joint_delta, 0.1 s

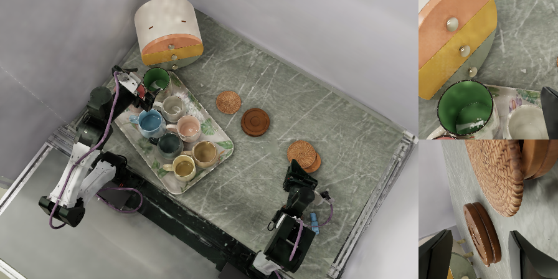R joints 2 102 21 55 -10 85, 384 -234 55, 89 19 -41, -40 -8 -91, 40. L joints 9 41 52 -21 13 11, 282 316 331, 98 -8 -16, -10 -99 -13, 92. Camera -21 -125 1439, 22 15 -96, 56 -83 0

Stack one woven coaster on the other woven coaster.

R501574492586501499501
